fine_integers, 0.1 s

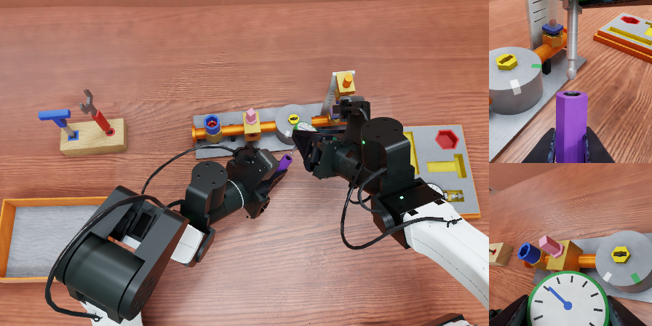R 359 -65 147, 65 58 -49, 27 -78 -56, 47. L 326 -12 70, 52 -79 -34, -82 -57 6, 17. Camera 37 41 896, 35 1 -94, -3 -100 -2
35927,-6468,14654,-22597,-309,-10014,4687,32632,-1205,7001,19561,-9694,13269,1738

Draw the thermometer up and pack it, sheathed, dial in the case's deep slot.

35924,-6469,14677,-22594,-310,-10019,52,32826,-1431,7230,19645,-9628,13265,0
